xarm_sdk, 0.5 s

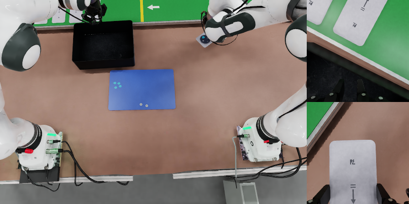R 513 -348 97, 14 -18 -97, -80 -60 -1, 73. L 594 256 124, 8 2 -100, 49 -87 2, 23. Camera -158 -8 1029, 31 -1 -95, -4 -100 0
right.set_servo_cartesian([513.4, -348.1, 97.2, -179.5, -13.0, -53.5])
right.set_gripper_position(696)
left.set_servo_cartesian([593.8, 256.4, 123.9, 178.6, -4.7, 29.2])
left.set_gripper_position(221)

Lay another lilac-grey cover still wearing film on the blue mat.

right.set_servo_cartesian([452.7, -292.1, 103.5, -180.0, -11.9, -59.7])
right.set_gripper_position(571)
left.set_servo_cartesian([546.6, 261.1, 131.8, 180.3, -4.6, 37.3])
left.set_gripper_position(216)
